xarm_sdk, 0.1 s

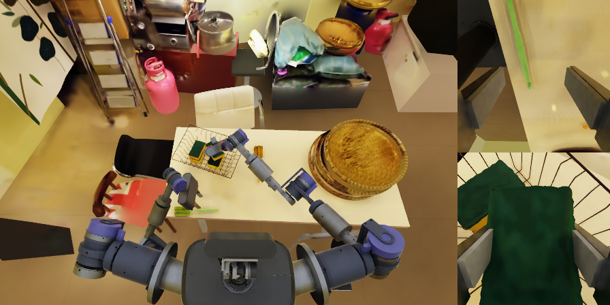R 652 127 135, 49 29 -83, 51 -86 0, 55. L 345 188 95, -5 -32 -95, 100 -7 -3, 55. Camera -126 22 1391, 51 1 -86, 1 -100 0
right.set_servo_cartesian([651.5, 126.8, 135.2, 179.9, -34.4, 30.9])
right.set_gripper_position(519)
left.set_servo_cartesian([344.7, 188.0, 95.3, -178.2, 18.7, 86.4])
left.set_gripper_position(522)

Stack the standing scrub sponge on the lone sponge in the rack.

right.set_servo_cartesian([653.4, 124.7, 137.1, 180.7, -34.8, 30.2])
right.set_gripper_position(419)
left.set_servo_cartesian([331.2, 197.9, 87.3, -173.3, 15.8, 92.6])
